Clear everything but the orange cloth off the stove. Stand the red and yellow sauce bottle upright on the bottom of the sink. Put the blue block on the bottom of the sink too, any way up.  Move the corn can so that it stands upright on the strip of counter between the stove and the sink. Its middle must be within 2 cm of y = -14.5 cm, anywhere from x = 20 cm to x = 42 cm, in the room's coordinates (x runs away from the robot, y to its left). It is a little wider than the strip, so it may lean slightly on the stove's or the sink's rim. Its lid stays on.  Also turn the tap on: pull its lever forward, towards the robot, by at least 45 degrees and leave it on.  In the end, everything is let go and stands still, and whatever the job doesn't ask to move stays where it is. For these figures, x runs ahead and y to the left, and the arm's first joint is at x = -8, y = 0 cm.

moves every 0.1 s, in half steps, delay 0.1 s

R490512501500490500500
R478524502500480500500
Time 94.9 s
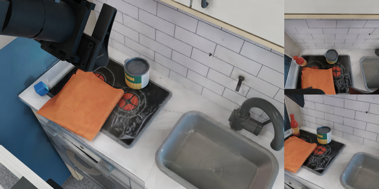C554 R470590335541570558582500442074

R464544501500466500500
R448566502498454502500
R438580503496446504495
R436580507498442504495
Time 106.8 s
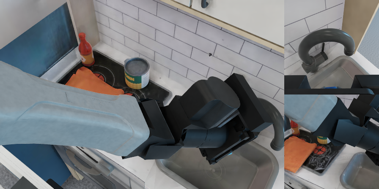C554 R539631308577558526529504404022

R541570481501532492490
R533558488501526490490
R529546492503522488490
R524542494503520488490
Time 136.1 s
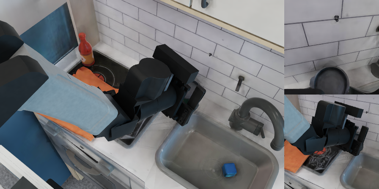C554 R520638344568540561566501425074

R415448456498494502500
R406468475496488504500
R407494487495484508500
R398514503491478511495
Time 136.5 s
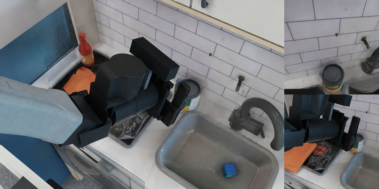C554 R509625337569536563567500426074

R393520512491474511495
R389516518493470511500
R389512520493470509500
R391510520493470509500
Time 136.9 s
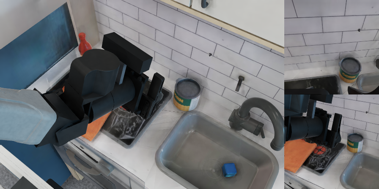C554 R496624341560538570576500435070

R391512518492470507500
R391514514493470509495
R391516512493472509495
R393516512491472509500
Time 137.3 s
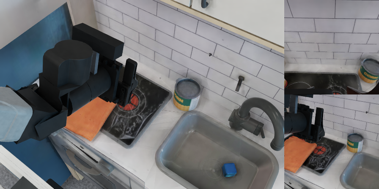C554 R482622347549538579585500447063

R393516514490472507500
R395518512490472507500
R396520510490474507500
R409526511490478507494
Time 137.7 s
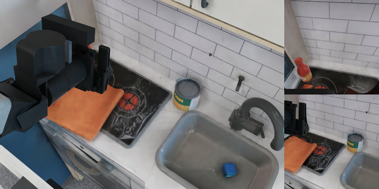C554 R467621353535539585592500461064

R425530512490482507494
R442532508490486507500
R456532505490490505500
R466530504490494505500
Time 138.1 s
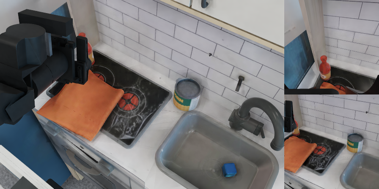C554 R455621358524540588596501473058

R478526508492496505500
R493522509494500504500
R501518512
R503510516
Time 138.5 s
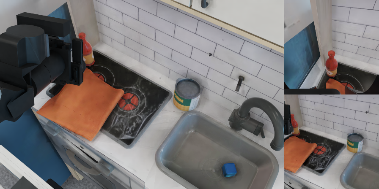C554 R452626359521544587597501477057

R503504518
R503500520
R503496518506502500500
R503490514508504499500
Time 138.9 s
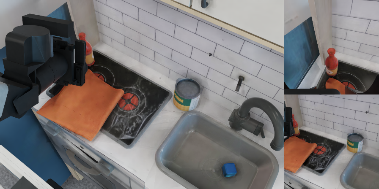C554 R452629361520546586597502477057

R503488512508504499500
R503486510508504499500
R503488508506504500500
R502490506506504500500
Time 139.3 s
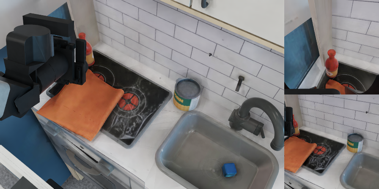C554 R452628362520545587597501477057

R502492506
R502494504
hold
hold
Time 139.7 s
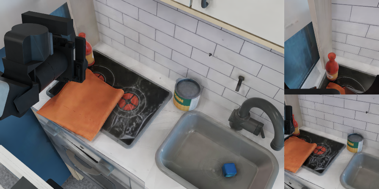C554 R452627363521543588597502476057

R500504498
R500504498
R500504496
R500504498
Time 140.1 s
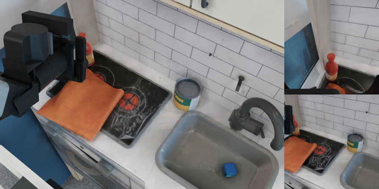C554 R453627363522543588597502475057

R500504498
R500504498
R500504498
hold
R505510520
R513516541
R518516559
R519502569504500496500
R517490567508500495500
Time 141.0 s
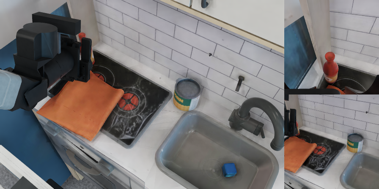C554 R454632367521547586597502475057

R517490563508500495500
R513490543508500495500
R508490523506500496500
R505488512504500498493
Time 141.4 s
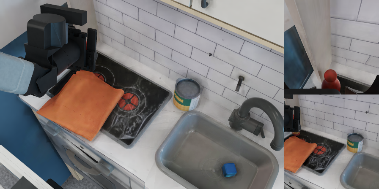C554 R456633375521545587597502475057

R503488510504500498493
R503488510504500498487
R503488508504500498487
R503488508504500498487
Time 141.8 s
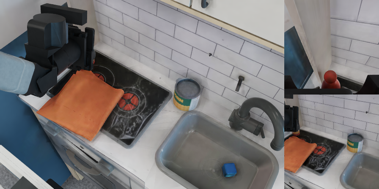C554 R456633376521545587597502475044

R502492506502500498487
R502494504502500498493
R500496502500500498487
R500500500500500500487
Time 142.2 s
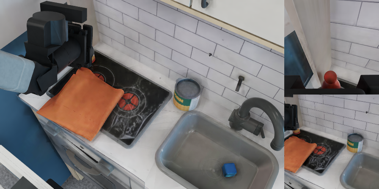C554 R457632377522543588597501475031

R500500500500500500493
R500500500500500500487
R500500500500500500493
R500500500500500500493
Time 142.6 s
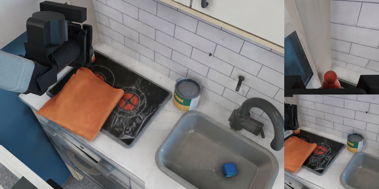C554 R457632377522543588597501475030

R503478490500500500493
R509456481
R510442477
R508432473
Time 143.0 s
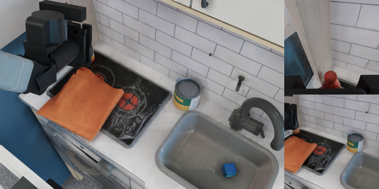C554 R457630376522543588597501475030

R508452477
R502484478492498503490
R494508478488496505490
R492516478488496505490
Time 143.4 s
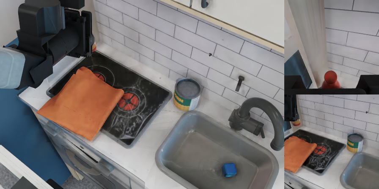C554 R459620376524538589596500474030

R493510482490496505490
R495506484492496503490
R495502486494496502490
R495496492
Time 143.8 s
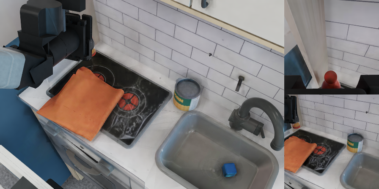C554 R459623374523543587597501474030

R496496496
R496498498
hold
hold
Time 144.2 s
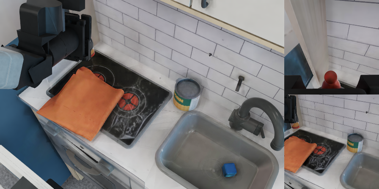C554 R458622373522544587597501475030

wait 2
R520496478502504500490
R541494457502508500490
R555496436500510500490
R557506426496508500490
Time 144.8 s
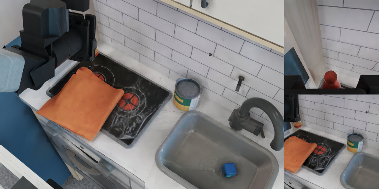C554 R463619370525541588596501472030

R549516424492506503490
R526524444492502505490
R524526446492500505490
R530528444492500507490
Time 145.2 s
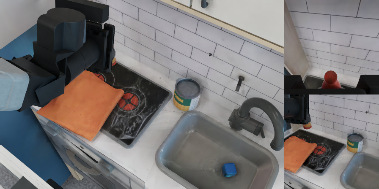C554 R473616360531540586594500466030

R541526435492504507490
R532524446492504505490
R528526450492502505490
R532528449494500506490
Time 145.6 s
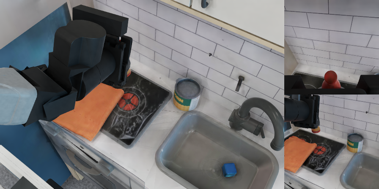C554 R482616352535541584592500461030

R544530443494502506490
R537528453494502506490
R535528461494500504490
R539528463494500506490
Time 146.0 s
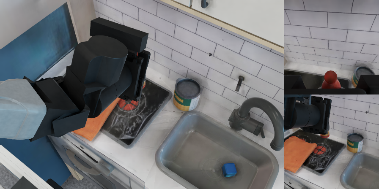C554 R491617343539541582590500457030

R555528458494502506490
R550526466494502506490
R550524470496502504490
R550524468496500504490
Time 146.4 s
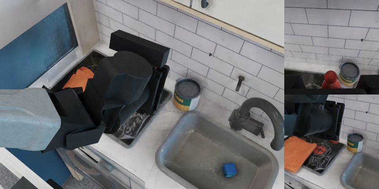C554 R500617335542542581589500454030

R561526461496502506490
R552526466496502506490
R550526468496502506490
R550528470496500506490
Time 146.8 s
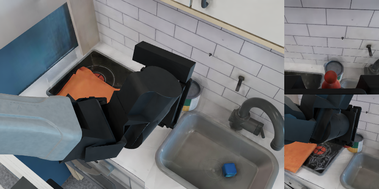C554 R509618329545542579587500451030

R563528461498502506490
R552528466498504506490
R550534468498504506490
R550542470496502506490
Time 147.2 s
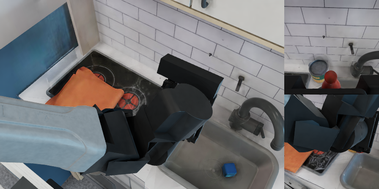C554 R518618322547542577585500448030

R564548465496504506490
R558570466496506506490
R546588475498504506490
R533592488498502506490
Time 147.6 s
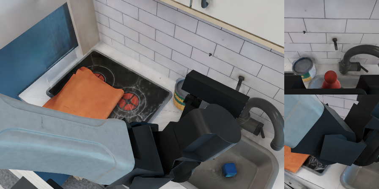C554 R528624316550544575583501444030

R528588500
R524572504502502494490
R523560508503500490490
R517556509501500490490
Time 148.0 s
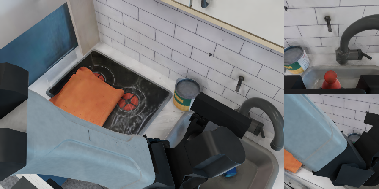C554 R530636315548547574582504444030

R509554507
R502554506
R498552504500502498490
R496552504
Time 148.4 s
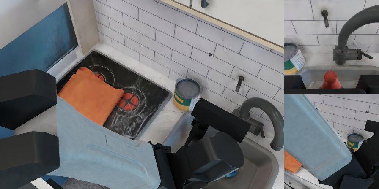C554 R532640315550545574583501444030

R496552504
R496552504
R496552502
R496550502
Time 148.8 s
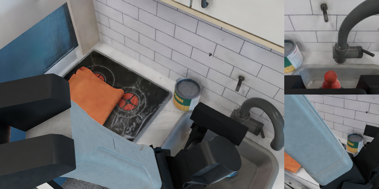C554 R533643315550544574583501444030

R494546500
R492540501
R492536501
R492536501
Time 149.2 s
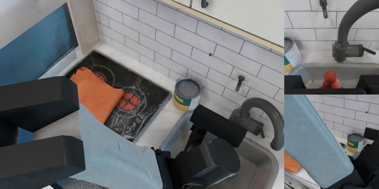C554 R533644315550544574583501444030

R492536501
R492536501
R492532501498504504490
R496520500
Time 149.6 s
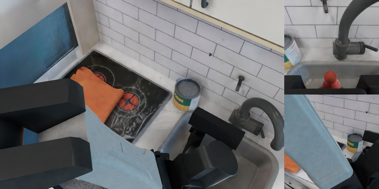C554 R532647315550544574583501444030

R502504502
R506496502
R504496500
hold
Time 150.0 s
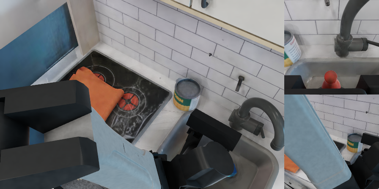C554 R532649315551545574582501443030

hold
hold
hold
R500500500500498502524
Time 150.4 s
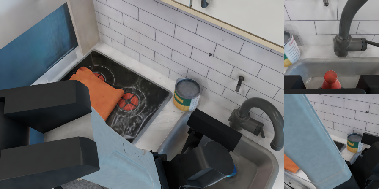C554 R532649315551545573582501442030

R498500500500498502524
R500500500500500502519
hold
hold
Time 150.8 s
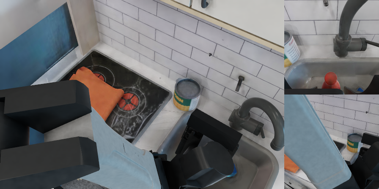C554 R532649315551545573582501442054

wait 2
R493478490
R484456479
R476424468
R469394458
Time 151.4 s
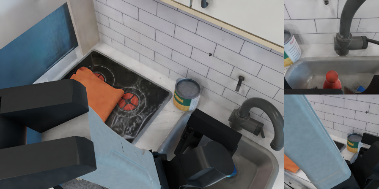C554 R531648315550546573581503442053

R458386453496504502505
R445396456491508511505
R432428469482514523510
R432458473474522530506
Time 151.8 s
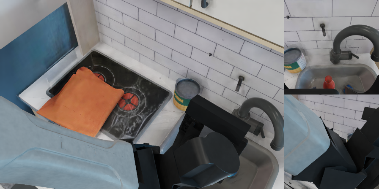C554 R528628308555545570579500438060

R440478476470530534511
R449480482470532534506
R460478479474530528507
R468476476479526520500
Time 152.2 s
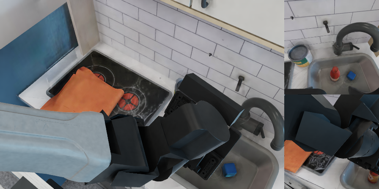C554 R521623308554561558572503430073

R478482476485520513500
R483486481490512507500
R491484489494508502500
R498480494
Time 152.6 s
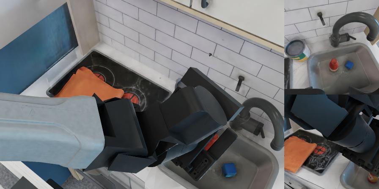C554 R518623305553569549566503425073

R500476498
R502472500
R502474502502500494500
R504480502
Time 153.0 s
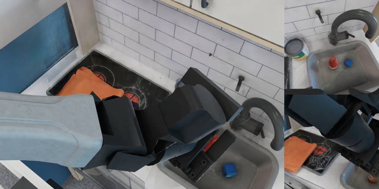C554 R517622305554570547564502423073

R502490502
hold
hold
R498504500
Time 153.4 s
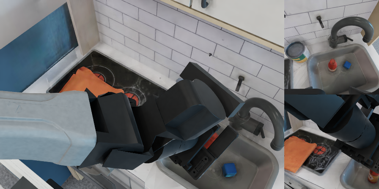C554 R518620305555569547564501423073

hold
hold
hold
hold
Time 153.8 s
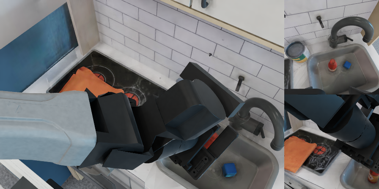C554 R517620305555569547564501423073

hold
hold
hold
hold
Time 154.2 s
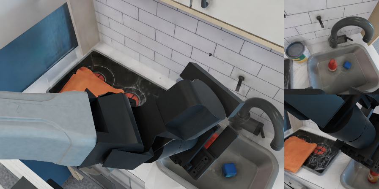C554 R517620305555569547564501423073

hold
hold
hold
hold
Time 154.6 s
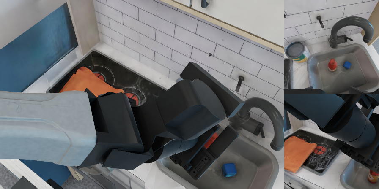C554 R517620305555569547564501423073

done
